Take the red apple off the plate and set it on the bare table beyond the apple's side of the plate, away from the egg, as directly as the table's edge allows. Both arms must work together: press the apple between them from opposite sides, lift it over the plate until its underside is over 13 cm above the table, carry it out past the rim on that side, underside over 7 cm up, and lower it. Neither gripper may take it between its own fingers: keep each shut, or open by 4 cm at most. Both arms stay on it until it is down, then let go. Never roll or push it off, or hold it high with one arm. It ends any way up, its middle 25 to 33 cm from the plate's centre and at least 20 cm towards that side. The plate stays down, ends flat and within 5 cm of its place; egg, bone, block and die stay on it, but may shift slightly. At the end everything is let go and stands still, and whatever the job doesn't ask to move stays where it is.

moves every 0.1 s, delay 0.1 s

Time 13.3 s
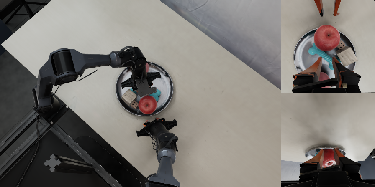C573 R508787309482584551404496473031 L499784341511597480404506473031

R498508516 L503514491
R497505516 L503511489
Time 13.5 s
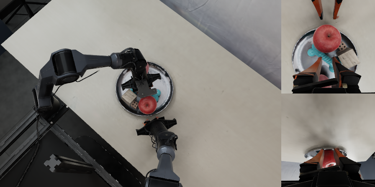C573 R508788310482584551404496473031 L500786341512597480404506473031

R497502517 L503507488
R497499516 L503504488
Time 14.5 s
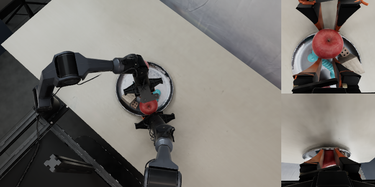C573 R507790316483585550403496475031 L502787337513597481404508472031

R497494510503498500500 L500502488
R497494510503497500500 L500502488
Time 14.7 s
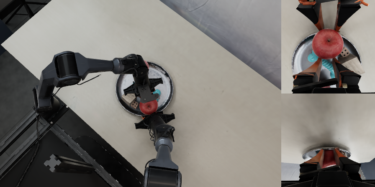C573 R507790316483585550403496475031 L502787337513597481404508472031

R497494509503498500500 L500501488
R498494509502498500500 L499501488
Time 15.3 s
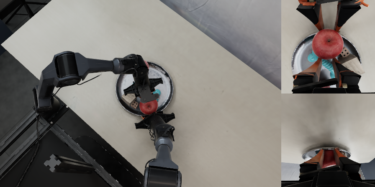C573 R508790316484585549404497473031 L502787337513597481405507471031

R498467510504492498500 L497474488498494497500
R499455511505489497500 L497463488498492495500
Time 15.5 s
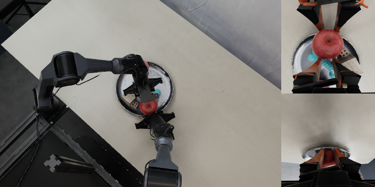C573 R507787316483586549405498470031 L501785337515597482406508467031

R500449510505487496500 L498457488498491494500
R501440510505485494500 L497449487498489493500
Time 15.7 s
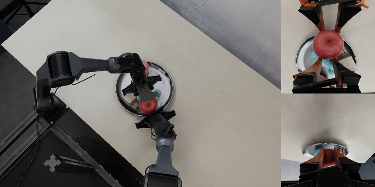C573 R508781316481586548407499465031 L501779337519597483408511462031

R501435510505484493500 L497444486498487493500
R502431509506483492500 L497440485499486492500
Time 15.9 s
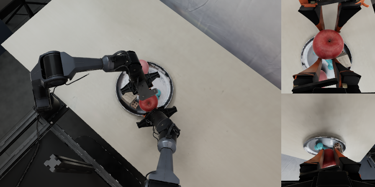C573 R508773317479586546410502456031 L499770337522596485411514456031

R502430508507483492500 L499438485499485491500
R503439509507486493500 L501446486499488491500
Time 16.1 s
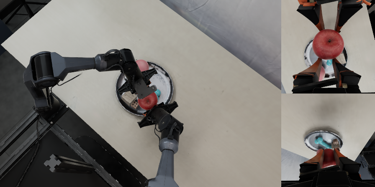C573 R509764317478587545415505447031 L498762336526596488416517448031

R502449509507489495500 L503454487499491492500
R500466509506494497500 L504471488499495494500
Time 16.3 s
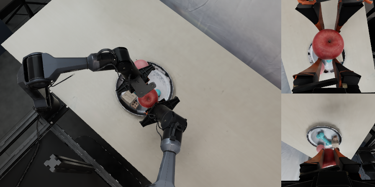C573 R510756317477587544419508442031 L497755336529595491421519442031

R498478508506496498500 L506482489499498495500
R498485508506498499500 L507488490498501495500
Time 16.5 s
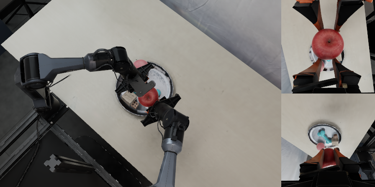C573 R510754317477587544420509440031 L497753335530595492422520440031

R498487508506499499500 L507489491498501495500
R498487508506499500500 L507489491498502495500
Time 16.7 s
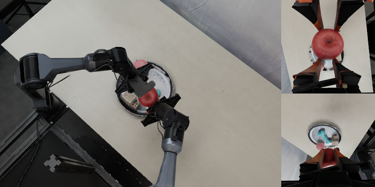C573 R510754317477587544420509440031 L497753335530595492422520440031

R498487509505500500500 L507489491498502495500
R498488509505500500500 L507489491498502495500
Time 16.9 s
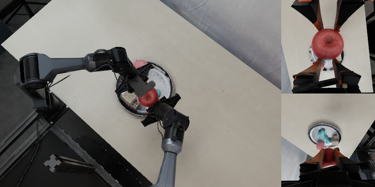C573 R510754317477587544421510440031 L497753335530595492422520441031

R497488508505500500500 L507489491498501495500
R497488508505500500500 L507489491498501495500
R498488509505500500500 L507489491498501495500
R499488502505500500500 L508489485498501496500
R500489495505499501500 L509489478498501496500
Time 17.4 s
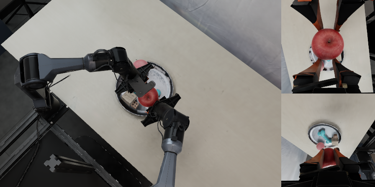C573 R510753317477587544421510440031 L497753335530595492422520441031

R502491483504498501500 L511490465497500497500
R503494475503498502500 L512492457496499497500
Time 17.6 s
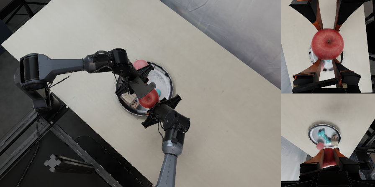C573 R511753314477587544422510439031 L498753332530595492422520440031

R503497469502498503500 L512496451496498498500
R503500466502497503500 L513499448496498498500
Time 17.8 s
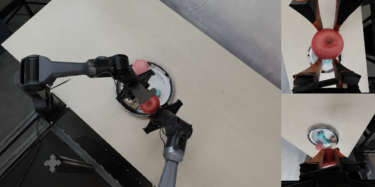C573 R512753308475587543422509438031 L498753325529596492423518439031

R503500469502498503500 L513499452496498498500
R503503470502498503500 L514502453496498498500
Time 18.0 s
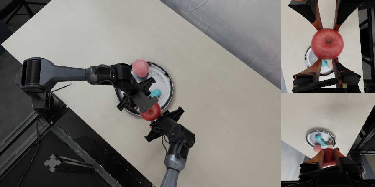C573 R512755301473587541424507436031 L499754318527596492423516438031

R504506470502498503500 L515504453496497497500
R503507472502498504500 L515505455496497497500
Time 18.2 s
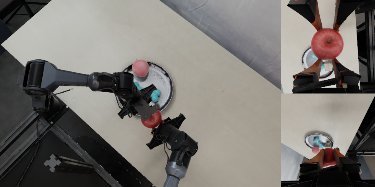C573 R514757293471587539425505434031 L499757310525597492424514436031

R503511472502498504500 L516509456495497497500
R503514473502498504500 L517512457495498496500
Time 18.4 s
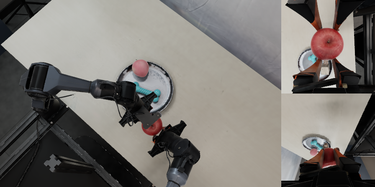C573 R514760287469587538426503433031 L500760304523597491425511435031

R503515475502499503500 L517512460495498496500
R502519478502498503500 L517516462496497496500
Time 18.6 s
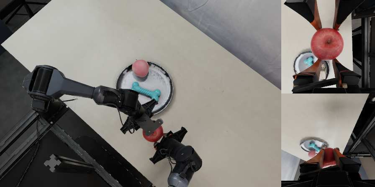C573 R515763283468587537427502432031 L500763300522597490426510434031

R502523479502498503500 L517519464496497496500
R502523482502498503500 L517519467495497495500
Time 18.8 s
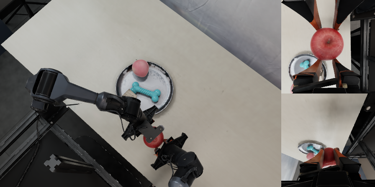C573 R516768277466587535428500430031 L501769294520598490427508432031

R502528486501499503500 L517523470495497495500
R501532489501499504500 L517526474495497495500
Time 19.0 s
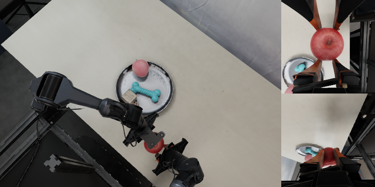C573 R516771275466587535429500429031 L501772291519598490427507432031

R500531492500499504500 L516525477495497495500
R500527495501500504500 L515522480495497494500
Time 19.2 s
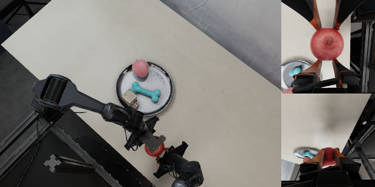C573 R517777273464587533430499428031 L502778289518598490428506431031

R499523498501500503500 L514517483495497494500
R498520500501500503500 L514513486495498494500
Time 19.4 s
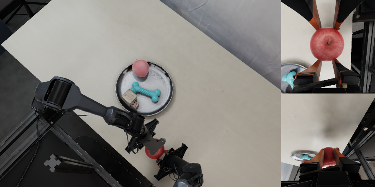C573 R517782272463587532431498427031 L502783287518598490429505430031

R498512502501501503500 L514505488495499494500
R497510502501502503500 L514502489496499493500
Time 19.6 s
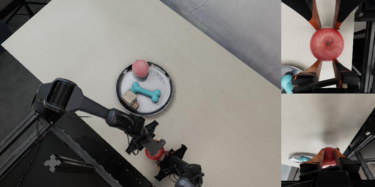C573 R518785271463587532433498426031 L502787287517598489430504429031

R496508502501503504500 L514500489496499493500
R496509502501503504500 L514500490496500493500
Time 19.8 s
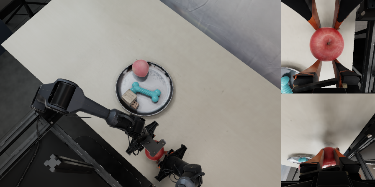C573 R518786271463587532433498426031 L501788287517598489430504429031

R496507503501503504500 L514498490496500493500
R496506503501503503500 L514498490496500493500
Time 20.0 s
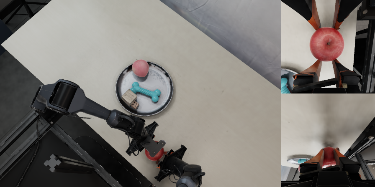C573 R517788271462587532433498426031 L501790286517598489430504428031

R496506503501503503500 L515498490496500492500
R497507502501503503500 L515499490496500492500
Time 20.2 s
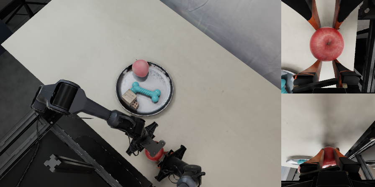C573 R518789271463587533433499426031 L502791287517598489431504428031

R497506502500503503500 L515498490497500493500
R496504502500503503500 L514497489497501493500
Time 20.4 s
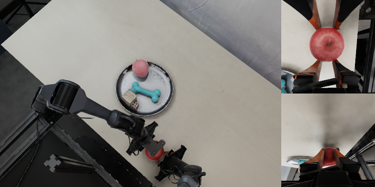C573 R518790271463587533432499426031 L502791287517598489431504428031

R496502501500503503500 L513494489497501493500
R494500501500502504500 L513492490497501493500
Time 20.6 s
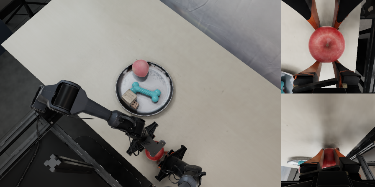C573 R518790272463587533432499427031 L502792287517598489431504428031

R494500500500502504500 L513492490497501493500
R495500500500502503500 L513492490497501493500
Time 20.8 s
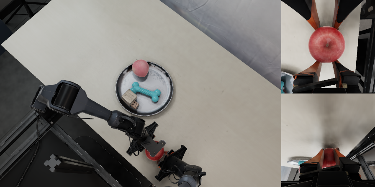C573 R518790272463587533432499427031 L502792287517598489431504428031

R495500500500502503500 L513492490497501493500
R494500500500502504500 L513492490497501493500
R495500500500502504500 L513492490497501493500
R498500497499502504500 L509492493497501493500
R501501493499502503500 L506492497497501493500
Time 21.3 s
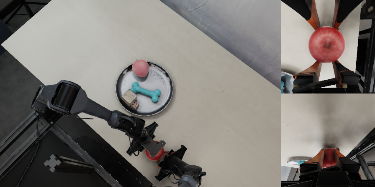C573 R518790272463587533432499427031 L502792287518598489431504428031

R504500491500502503500 L502491500497501493500
R505499488500501503500 L500490505497500494500
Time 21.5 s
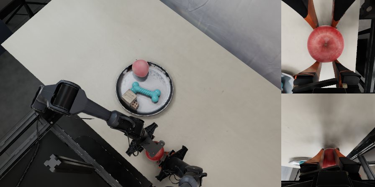C573 R520790271464587535429499429031 L501792285519597487430504429031

R505499486499499503500 L498489511498499496500
R505499485499498503500 L496490516499499497500
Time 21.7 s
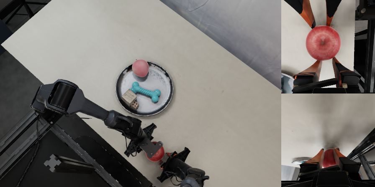C573 R522790269464586535429499430031 L500791285520597485429504430031

R506492486499498502500 L496484517500498497500
R507485488 L497478518500498497500
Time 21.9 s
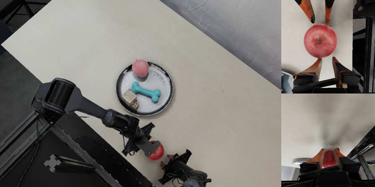C573 R523790267463586535429498430031 L498790286520597485429504430031

R506470490 L499463517500498497500
R505457492500499501500 L499453516
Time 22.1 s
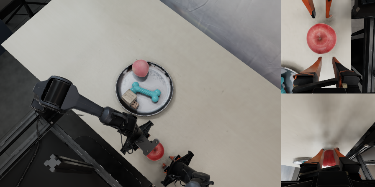C573 R525786266464586535430499429031 L497786287522596485429505430031

R502458493 L500454514
R499465494 L504459512
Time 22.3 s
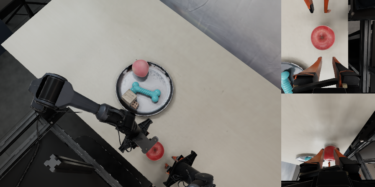C573 R526779266464586536430500429031 L495779288521597484429504430031

R497480495 L506473512501498497500
R497490496 L506484512501497498500
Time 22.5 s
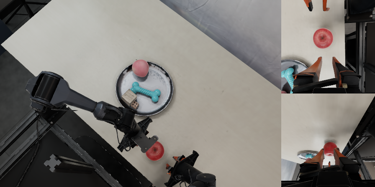C573 R526775266463586535430500428031 L496775288521596484428504430031

R497496496 L506490511501497498500
R498498496 L507492511501497498500
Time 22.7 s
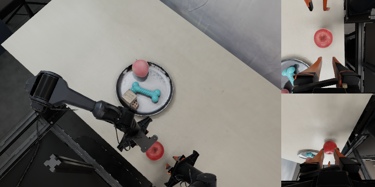C573 R526774265463586535430499428031 L495774288520597484429504430031

R498498496 L507492511500497497500
R498498496 L508492511500498497500
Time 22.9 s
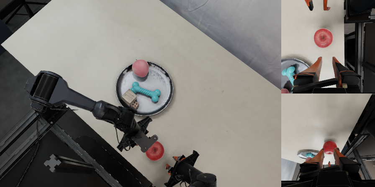C573 R526774265463586535430499429031 L495774288521597484429504430031

R499499497 L506493508500498497500
L504496505
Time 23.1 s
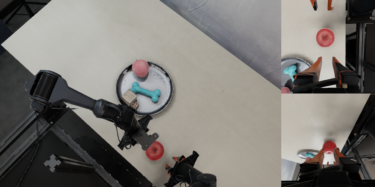C573 R526774265462586535430498428031 L496773290522596485430504429031

L503497502
L502499501
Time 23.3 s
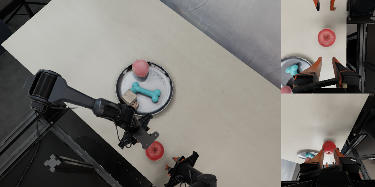C573 R526774265462586534430498428031 L497772291523596485430505429031

hold
hold
